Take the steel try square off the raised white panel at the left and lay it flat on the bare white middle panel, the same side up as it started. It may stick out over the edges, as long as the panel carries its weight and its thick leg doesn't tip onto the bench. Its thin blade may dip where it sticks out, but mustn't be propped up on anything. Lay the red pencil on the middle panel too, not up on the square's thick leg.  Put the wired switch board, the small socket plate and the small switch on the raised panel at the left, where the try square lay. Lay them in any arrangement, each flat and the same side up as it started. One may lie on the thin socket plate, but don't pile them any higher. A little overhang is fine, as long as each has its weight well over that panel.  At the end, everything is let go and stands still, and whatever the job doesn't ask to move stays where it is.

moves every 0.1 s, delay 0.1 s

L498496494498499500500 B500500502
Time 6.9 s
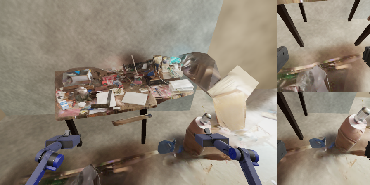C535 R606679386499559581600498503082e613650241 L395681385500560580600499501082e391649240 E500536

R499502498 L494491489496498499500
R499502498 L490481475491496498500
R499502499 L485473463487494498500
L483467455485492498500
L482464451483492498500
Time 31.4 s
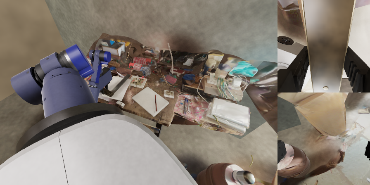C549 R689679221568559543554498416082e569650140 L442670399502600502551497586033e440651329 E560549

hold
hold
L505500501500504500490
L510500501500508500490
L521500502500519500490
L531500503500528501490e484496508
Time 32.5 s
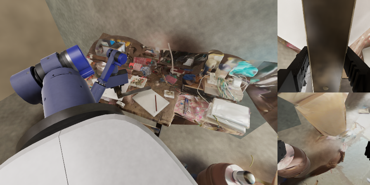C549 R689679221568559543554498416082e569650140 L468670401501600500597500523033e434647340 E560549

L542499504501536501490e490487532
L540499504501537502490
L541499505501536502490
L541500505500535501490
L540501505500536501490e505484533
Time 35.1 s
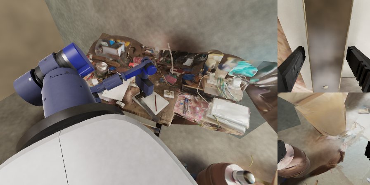C549 R689679221568559543554498416082e569650140 L507682406498600502558503419046e440637362 E560549

L527476501503490498517
L545483502506481495524
L557492502508473493516
L563497501508473492510
L565498502508475493500
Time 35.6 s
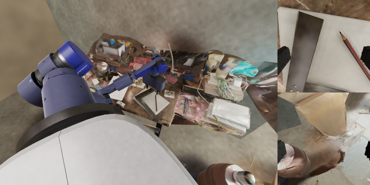C549 R689679221568559543554498416082e569650140 L530675407503599513585504448080e457638361 E560549

L559499501507477494500
L554498501507479495500
L538498501505486497500
L524498500503493497500
L511500500501497498500
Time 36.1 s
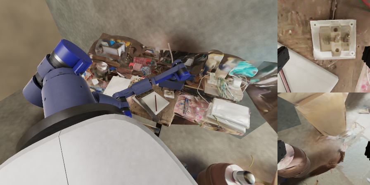C549 R689679221568559543554498416082e569650140 L553675408505597525598501478081e476638356 E560549

L502500500
hold
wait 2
L501506500
L502511500500499501500
L503518501
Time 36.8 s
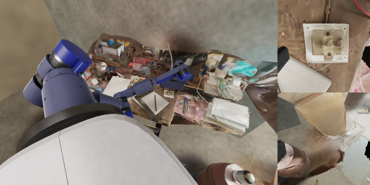C549 R689679221568559543554498416082e569650140 L554677409504597525598501479081e477638355 E560549

L503524501
L501521500
L500517500
L500512500
L499508500
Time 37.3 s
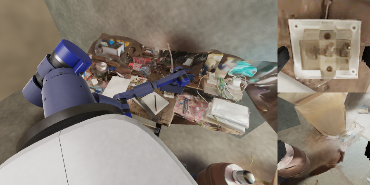C549 R689679221568559543554498416082e569650140 L555687409504597525598501480081e476638354 E560549

L500504500500500500460
L500501500500500500460
L500500500500499500460
L500500500500499500460
L500500500500500500460
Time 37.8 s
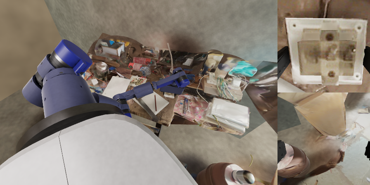C549 R689679221568559543554498416082e569650140 L555687409505597526598501480074e476638354 E560549

L499497500
L499493500
L500485500
L501479500
L501482500
L500488500
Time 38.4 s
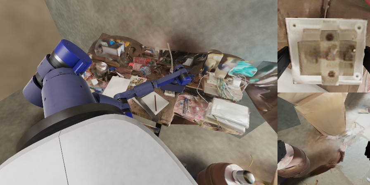C549 R689679221568559543554498416082e569650140 L555681409504596526598501480074e477638354 E560549

L500494500
L501498500
hold
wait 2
L497493501
L494487502
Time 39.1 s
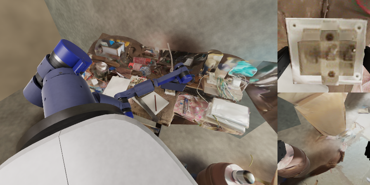C549 R689679221568559543554498416082e569650140 L555678409504596526598501480074e476638355 E560549

L480478506
L466472509
L451481513501501500490
L442490516
L437498517501501500490
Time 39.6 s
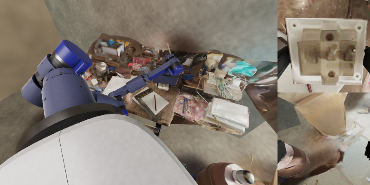C549 R689679221568559543554498416082e569650140 L536668414505596527598501479074e464639358 E560549

L438500516502501499490
L437501516
L437502516501501500490
L438501517501502500490
L438501516
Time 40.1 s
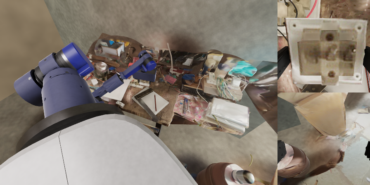C549 R689679221568559543554498416082e569650140 L503668422507596528597501476074e436640357 E560549

L437501516502501500490
L437501516
L437502516501501500490e455492485
L438501516e458491483
L445504513501500500490
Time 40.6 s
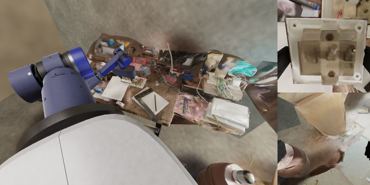C549 R689679221568559543554498416082e569650140 L471668430508595530596500473074e413636350 E560549

L452507512502501500490
L469515507
L483521504
L494517501
L499510499
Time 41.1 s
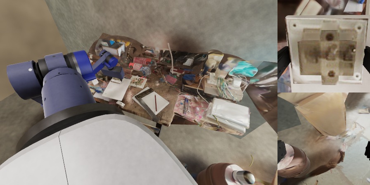C549 R689679221568559543554498416082e569650140 L456675433508595531596501472074e402634344 E560549

L500504500500500500514
L500501500500500500509
L500501500499500500506
hold
hold
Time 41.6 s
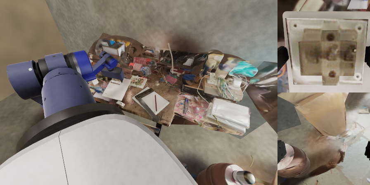C549 R689679221568559543554498416082e569650140 L456675433509594532596500473082e402634343 E560549

hold
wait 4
L500493500
L500487500
L501472497500498500484
L502458494500497500484
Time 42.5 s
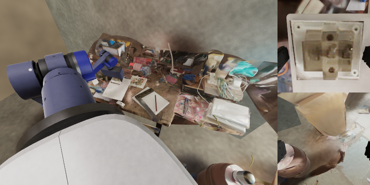C549 R689679221568559543554498416082e569650140 L457670433508595531596501473074e404634345 E560549

L505464485499487500475
L508475476498477500481
L510486470497472499485
L510492469496469499492
L512498466495468499500
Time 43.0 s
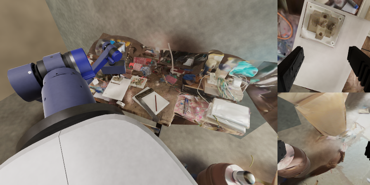C549 R689679221568559543554498416082e569650140 L460658420496596528599499516046e414638348 E560549

L513500464496467499500
L513505463496467499500
L512509463496468499500e532513484
L514518458497473498500e520513472
L514526454498478498500
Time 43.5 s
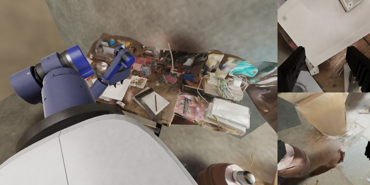C549 R689679221568559543554498416082e569650140 L467662401486598516572499569045e432646340 E560549

L512532458497483498500
L511533464498486499500
L507524475499490499500
L504515484499494499500
L502507494
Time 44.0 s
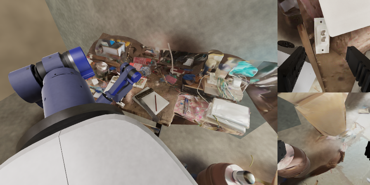C549 R689679221568559543554498416082e569650140 L471675385485598509554500584045e436650323 E560549

L501502498
hold
hold
L500505499
L500510499
L500517498
